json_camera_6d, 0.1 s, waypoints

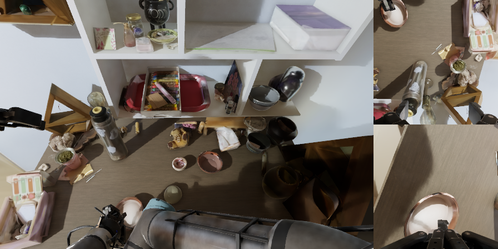R -225 319 617, -2 12 99, -40 -91 10, 0. L -395 5 430, -5 23 97, -100 2 -6, 88. Camera 765, 3 -64 -76
{"right": {"position": [-0.225, 0.319, 0.617], "rotation": [-0.918, 0.392, -0.064, -0.397, -0.912, 0.104], "gripper": 0.000}, "left": {"position": [-0.395, 0.005, 0.430], "rotation": [0.029, 0.973, -0.228, -0.998, 0.016, -0.057], "gripper": 0.088}}

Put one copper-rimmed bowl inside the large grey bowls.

{"right": {"position": [-0.190, 0.348, 0.565], "rotation": [-0.919, 0.390, -0.065, -0.394, -0.914, 0.098], "gripper": 0.035}, "left": {"position": [-0.395, 0.005, 0.430], "rotation": [0.029, 0.973, -0.228, -0.998, 0.016, -0.057], "gripper": 0.088}}
